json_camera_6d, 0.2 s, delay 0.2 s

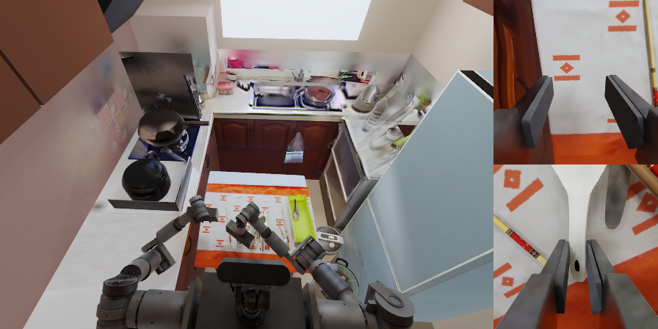R -40 418 1250, -5 58 82, 81 51 -31, 11. L -220 311 1255, 1 51 86, 100 5 -4, 36. Camera 1261, 0 -66 -75
{"right": {"position": [-0.040, 0.418, 1.250], "rotation": [0.589, -0.641, 0.492, 0.806, 0.507, -0.305], "gripper": 0.011}, "left": {"position": [-0.220, 0.311, 1.255], "rotation": [0.061, -0.856, 0.513, 0.998, 0.049, -0.036], "gripper": 0.036}}

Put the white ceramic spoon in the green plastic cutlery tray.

{"right": {"position": [0.029, 0.397, 1.240], "rotation": [0.502, -0.682, 0.532, 0.862, 0.443, -0.247], "gripper": 0.000}, "left": {"position": [-0.157, 0.298, 1.274], "rotation": [0.046, -0.868, 0.494, 0.998, 0.024, -0.050], "gripper": 0.036}}
